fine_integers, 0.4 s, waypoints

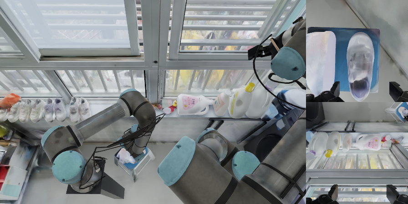R 375 -414 1416, 49 -2 -87, 1 100 -2, 87. L 352 148 438, -2 2 -100, 78 -62 -2, 88. Camera -154 15 1919, 53 1 -85, 0 -100 0
37544,-41392,141598,122,26258,-247,8719,35221,14820,43815,-28078,-13605,99,8751

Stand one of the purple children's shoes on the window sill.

37545,-41393,141600,123,26258,-247,8720,35009,14910,35247,-28477,-13343,22,8753
